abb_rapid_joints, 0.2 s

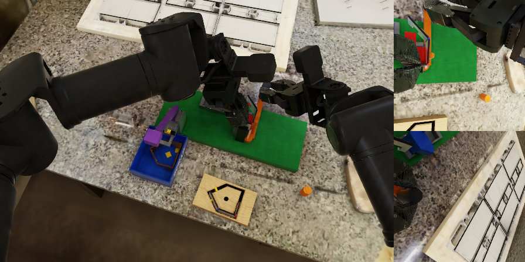R joints -54 -17 45 -69 -30 49 20, 667 -16 92, 52 53 -67, 72 -70 0, 22. L joints -78 30 -81 -81 24 41 -61, 534 25 123, -2 -47 -88, -100 4 0, 4. Camera 168 42 796, 41 12 -90, 27 -96 0
T_ROB_R: MoveAbsJ [-54.3,-16.6,44.6,-68.9,-29.6,48.6,20.5], vmax, fine, tool0;
T_ROB_R: g_MoveTo 22.0;
T_ROB_L: MoveAbsJ [-78.1,29.7,-80.6,-81.2,24.5,40.6,-61.1], vmax, fine, tool0;
T_ROB_L: g_MoveTo 3.7;

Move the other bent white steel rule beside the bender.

T_ROB_R: MoveAbsJ [-54.7,-15.2,45.0,-67.7,-29.2,48.7,19.5], vmax, fine, tool0;
T_ROB_R: g_MoveTo 0.0;
T_ROB_L: g_MoveTo 0.0;
